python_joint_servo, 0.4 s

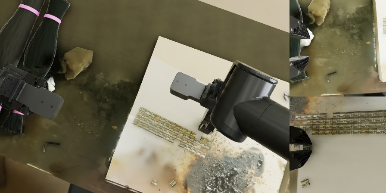R joints -76 -25 110 -82 -50 59 31, 387 -136 40, -17 3 -98, 96 -22 -17, 10. L joints -29 70 -53 -123 -18 34 -73, 344 292 150, -1 -8 -100, -98 22 0, 36. Camera 285 9 977, 15 3 -99, 23 -97 0
right.servo_j([-1.330, -0.431, 1.913, -1.438, -0.880, 1.029, 0.544])
right.gripper.move(0.010)
left.servo_j([-0.513, 1.213, -0.926, -2.141, -0.306, 0.598, -1.274])
left.gripper.move(0.036)

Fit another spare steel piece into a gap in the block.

right.servo_j([-1.330, -0.438, 1.906, -1.462, -0.892, 1.043, 0.526])
right.gripper.move(0.036)
